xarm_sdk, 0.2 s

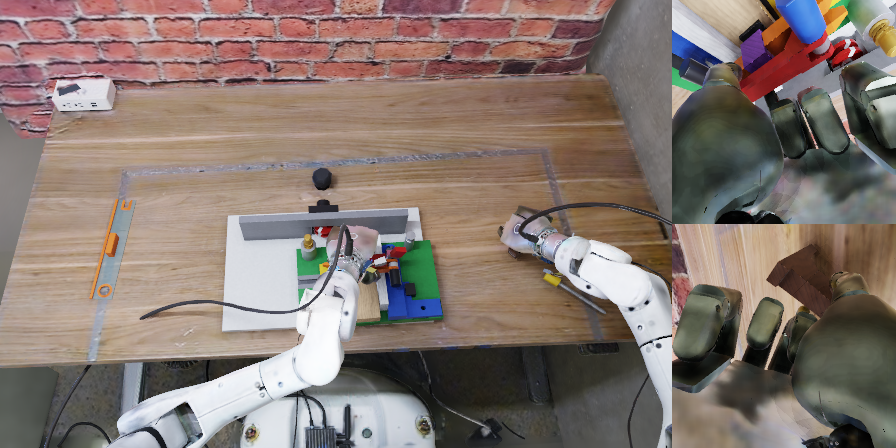R 537 -424 41, 21 -27 -94, -79 -61 0, 35, tips 40 -138 241, 42 -183 241, 32 -140 150, 53 -143 142, 67 -149 120. L 467 -74 112, 11 -30 -95, 99 9 8, 34, tips -8 144 239, -7 188 237, 4 149 142, 22 154 132, 41 162 118. Camera 0 22 1123, 48 -2 -88, -5 -100 0
right.set_servo_cartesian([536.9, -424.0, 40.8, -179.9, -19.7, -52.5])
right.set_gripper_position(309)
right.move_thumb(40.4, -138.1, 240.7)
right.move_index(42.1, -182.7, 240.9)
right.move_middle(31.6, -140.3, 150.0)
right.move_ring(53.2, -143.4, 142.3)
right.move_little(67.0, -149.2, 119.7)
left.set_servo_cartesian([467.3, -74.2, 111.9, 174.9, 17.8, 93.4])
left.set_gripper_position(300)
left.move_thumb(-7.9, 144.0, 238.7)
left.move_index(-6.9, 188.0, 236.5)
left.move_middle(4.1, 149.1, 142.0)
left.move_ring(22.1, 153.6, 132.4)
left.move_little(40.8, 162.1, 118.0)

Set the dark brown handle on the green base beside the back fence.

right.set_servo_cartesian([538.7, -425.9, 35.0, -179.9, -19.7, -52.7])
right.set_gripper_position(332)
right.move_thumb(40.4, -138.4, 240.6)
right.move_index(42.2, -182.4, 240.8)
left.set_servo_cartesian([467.3, -74.1, 111.7, 174.8, 17.8, 93.4])
left.set_gripper_position(323)
left.move_index(-6.6, 187.2, 236.3)
left.move_ring(22.1, 153.5, 132.5)
